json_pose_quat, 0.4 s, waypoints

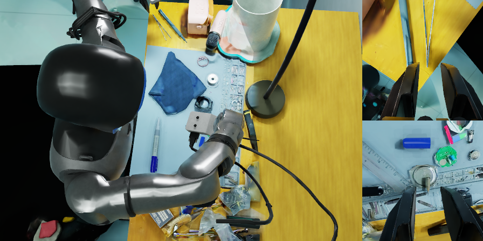R 253 42 42, -4 0 -100, 24 97 -1, 25. L 45 417 50, 20 -29 -94, -82 -57 0, 22. Camera 165 -155 915, -2 27 -96, 100 6 0
{"right": {"position": [0.253, 0.042, 0.042], "rotation": [0.018, -0.122, -0.992, 0.003], "gripper": 0.025}, "left": {"position": [0.045, 0.417, 0.050], "rotation": [0.085, 0.871, -0.457, 0.158], "gripper": 0.022}}

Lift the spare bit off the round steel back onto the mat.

{"right": {"position": [0.253, 0.043, 0.018], "rotation": [0.021, -0.114, -0.993, 0.003], "gripper": 0.016}, "left": {"position": [0.046, 0.417, 0.050], "rotation": [0.086, 0.871, -0.457, 0.159], "gripper": 0.023}}
